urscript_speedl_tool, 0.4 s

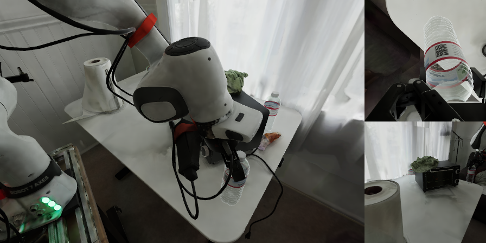R 115 398 285, 33 94 1, -12 3 99, 61. Camera 566, -4 62 78, 100 6 0

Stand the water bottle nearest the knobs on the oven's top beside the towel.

speedl(in_tool([-0.070, 0.038, -0.160, 0.01, 0.00, -0.01]), a=5)
rq_move(194)
